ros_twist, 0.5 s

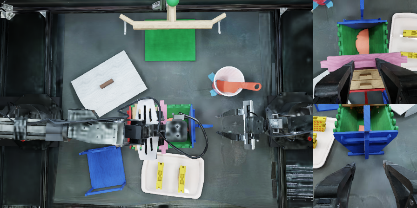R -12 -189 95, -1 90 -43, 100 1 0, 44. L -16 1 204, 1 -44 -90, -100 -2 0, 34. Camera 5 0 900, 7 2 -100, -1 -100 -2

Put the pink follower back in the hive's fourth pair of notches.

right_twist: {linear: {x: 0.000, y: 0.000, z: 0.000}, angular: {x: 0.00, y: 0.00, z: 0.00}}
right_gripper: {position: 0.044}
left_twist: {linear: {x: 0.001, y: -0.001, z: -0.024}, angular: {x: 0.00, y: 0.00, z: 0.00}}
left_gripper: {position: 0.000}
